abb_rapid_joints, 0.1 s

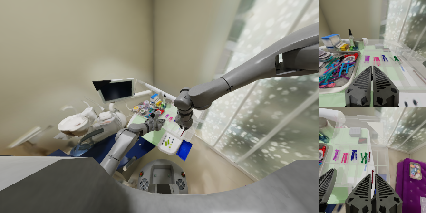R joints 24 -34 -132 -131 171 41 -63, 213 -146 71, 29 -19 -94, -54 -84 0, 13. L joints 92 14 17 -116 -3 41 -18, 323 -8 34, 72 -52 -47, -58 -81 1, 2. Base. Camera -222 25 586, 81 1 -59, 1 -100 0
T_ROB_R: MoveAbsJ [23.7,-34.3,-132.2,-130.7,171.5,40.8,-62.9], vmax, fine, tool0;
T_ROB_R: g_MoveTo 13.0;
T_ROB_L: MoveAbsJ [92.3,13.6,17.3,-115.9,-2.7,40.8,-17.5], vmax, fine, tool0;
T_ROB_L: g_MoveTo 2.4;
Set_base [0.0,0.0,0.0];

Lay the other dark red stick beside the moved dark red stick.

T_ROB_R: MoveAbsJ [24.0,-34.4,-132.0,-131.0,171.7,40.7,-63.2], vmax, fine, tool0;
T_ROB_R: g_MoveTo 12.6;
T_ROB_L: g_MoveTo 0.3;
Set_base [-0.2,0.0,0.0];
